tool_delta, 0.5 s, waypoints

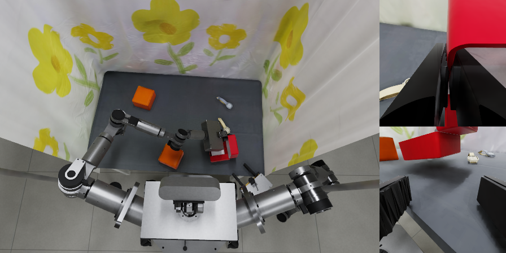R 264 1279 155, -62 14 77, 78 0 63, 72. L 202 1169 310, 81 58 9, 13 -2 -99, 2. Camera 1301, 0 95 30, 100 0 0

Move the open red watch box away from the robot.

R500500500500501499499 L489477483508498494498
